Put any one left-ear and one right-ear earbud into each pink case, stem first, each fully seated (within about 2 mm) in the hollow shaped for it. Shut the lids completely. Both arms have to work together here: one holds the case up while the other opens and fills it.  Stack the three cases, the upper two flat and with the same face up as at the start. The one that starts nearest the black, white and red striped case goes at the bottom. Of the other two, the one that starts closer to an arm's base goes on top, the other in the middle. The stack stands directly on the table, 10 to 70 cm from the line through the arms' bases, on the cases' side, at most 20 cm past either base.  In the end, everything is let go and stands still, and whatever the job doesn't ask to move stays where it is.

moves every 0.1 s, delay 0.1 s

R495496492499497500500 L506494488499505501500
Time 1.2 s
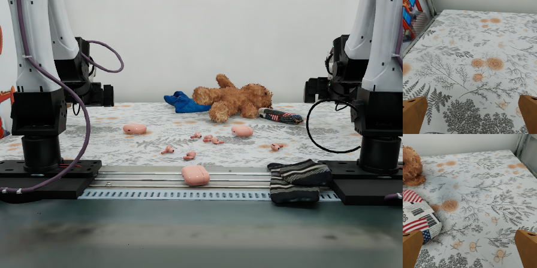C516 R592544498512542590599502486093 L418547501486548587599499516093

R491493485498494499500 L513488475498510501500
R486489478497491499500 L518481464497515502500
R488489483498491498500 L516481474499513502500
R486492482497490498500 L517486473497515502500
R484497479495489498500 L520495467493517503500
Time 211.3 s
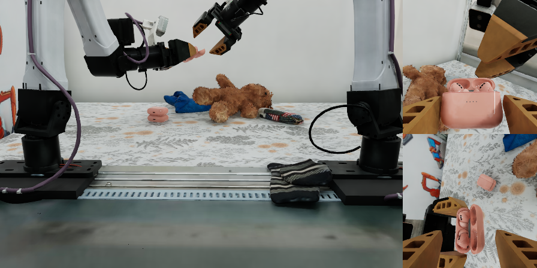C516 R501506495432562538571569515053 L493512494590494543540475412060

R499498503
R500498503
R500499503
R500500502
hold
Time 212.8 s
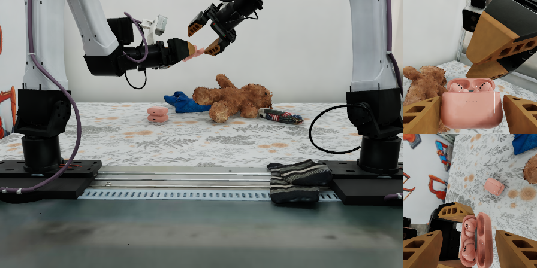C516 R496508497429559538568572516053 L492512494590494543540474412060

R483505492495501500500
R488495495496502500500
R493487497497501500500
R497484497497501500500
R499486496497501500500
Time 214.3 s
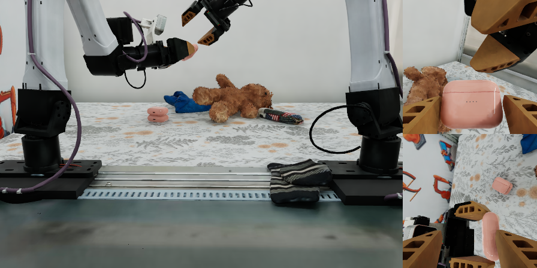C516 R494500496429560537568572514053 L492511494590494543540474412060

R502501496
R501499498
R501498498
R501498498
R500497499
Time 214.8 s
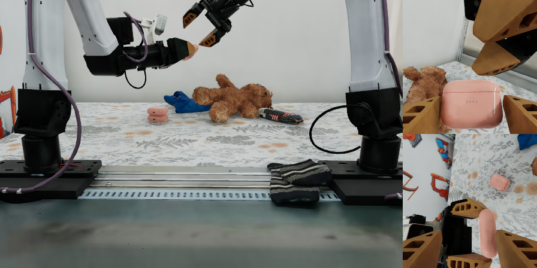C516 R494501495429561536568572512053 L492511494590494543540474412060

R500497499
R500498499
R500498499
hold
hold
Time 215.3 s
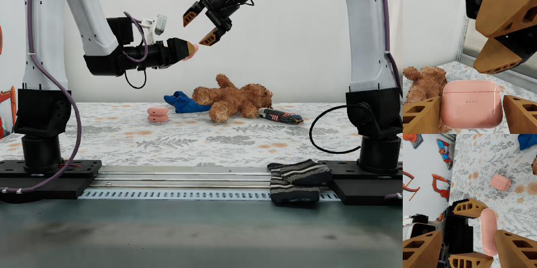C516 R494500495429560536568573512053 L492511494590494543540474412060

R500502501
R501503501
R503500501 L491510503496495506490
R505498500 L483519507492490511490
R508496498 L475525510490486516490
R510493496 L471523512491483518490
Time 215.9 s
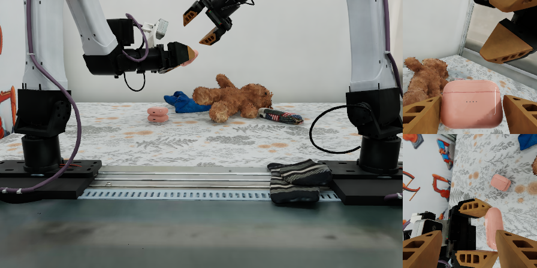C516 R495499495429560536568573512053 L491517494589504546545470416060

R512492496500500499486 L466524516491481519490
R513492495500499499486 L464529517490481521490
R513495495499499499492 L462531517490481522490
R512495495 L460528518491481522490
R510494494 L459521520494482522490
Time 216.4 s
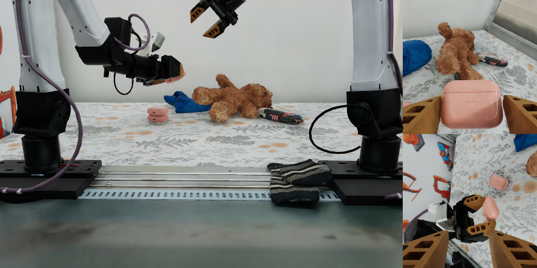C516 R499495494430561538568572510039 L478533498571537560570471435060

R508495493500497499500 L460514522496483522490
R505497494500497500500 L469502519499488516490
R505497495500496500500 L472500518500490515490
R504498496501496500500 L474500517500491514490
R504499496500497499500 L475501517500491513490
